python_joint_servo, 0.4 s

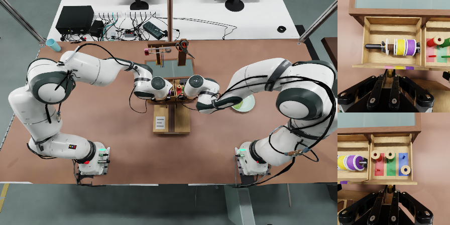R joints 30 17 18 -133 -31 155 71, 368 -111 66, 21 2 -98, 7 -100 0, 21. L joints -9 29 -46 -124 50 140 -96, 357 74 66, 21 2 -98, 8 -100 0, 21. Camera -110 8 1027, 37 1 -93, 0 -100 -1
right.servo_j([0.520, 0.289, 0.320, -2.327, -0.533, 2.709, 1.231])
right.gripper.move(0.021)
left.servo_j([-0.162, 0.503, -0.804, -2.168, 0.873, 2.450, -1.669])
left.gripper.move(0.021)

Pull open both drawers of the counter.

right.servo_j([0.520, 0.289, 0.319, -2.324, -0.534, 2.701, 1.228])
right.gripper.move(0.048)
left.servo_j([-0.161, 0.505, -0.803, -2.162, 0.869, 2.449, -1.657])
left.gripper.move(0.048)
